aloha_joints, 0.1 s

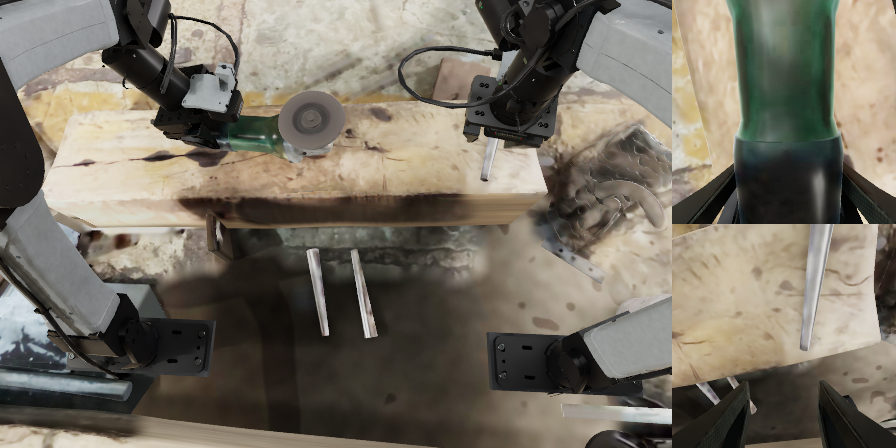R joints 23 100 80 -68 2 34, 303 -187 261, 6 -2 -100, -18 -98 1, 49. L joints -2 116 79 -57 24 97, 349 230 183, -7 -40 -91, -99 15 1, 58. Camera 14 9 787, 28 3 -96, 4 -100 -2
[-0.033, 2.018, 1.378, -0.995, 0.413, 1.691, 0.59, 0.406, 1.740, 1.398, -1.179, 0.038, 0.589, 0.50]

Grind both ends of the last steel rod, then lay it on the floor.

[-0.033, 2.018, 1.378, -0.995, 0.413, 1.691, 0.17, 0.326, 1.806, 1.494, -1.206, 0.034, 0.535, 0.51]
